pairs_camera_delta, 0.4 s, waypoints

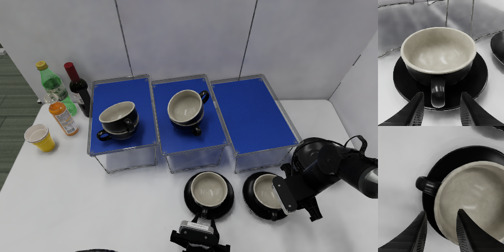R 258 201 645, -20 62 76, -29 -78 55, 29. L 42 254 647, 22 -43 87, 97 20 -14, 36. Camera 732, 0 -61 -79

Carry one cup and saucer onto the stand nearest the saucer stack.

R: position x=+1 y=-3 z=-2 rotation rx=+0.0 ry=+0.3 rz=-0.3 grip=-1 | L: position x=-2 y=+0 z=-1 rotation rx=+0.2 ry=-0.2 rz=-0.1 grip=+1
